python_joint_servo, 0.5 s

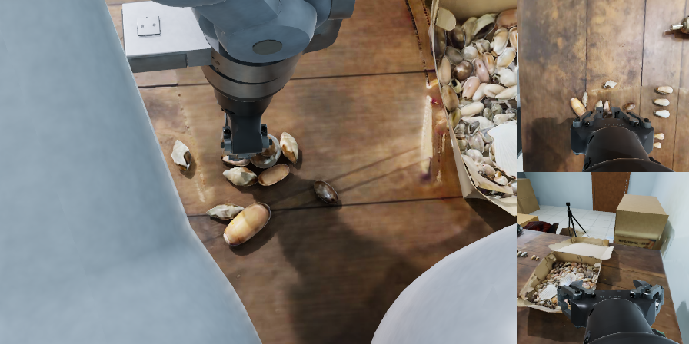R joints -117 70 70 135 24 -29 -31, 298 -340 166, 77 20 -60, 27 -96 2, 103. L joints 126 74 -55 -116 94 -29 -1, 318 132 41, -1 0 -100, 100 1 -1, 20. Camera 13 200 850, 32 -10 -94, -9 -99 7
right.servo_j([-2.048, 1.222, 1.224, 2.350, 0.427, -0.514, -0.535])
right.gripper.move(0.103)
left.servo_j([2.200, 1.293, -0.956, -2.017, 1.637, -0.505, -0.025])
left.gripper.move(0.020)

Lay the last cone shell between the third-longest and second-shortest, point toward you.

left.servo_j([2.236, 1.301, -0.951, -1.994, 1.643, -0.496, -0.009])
left.gripper.move(0.019)
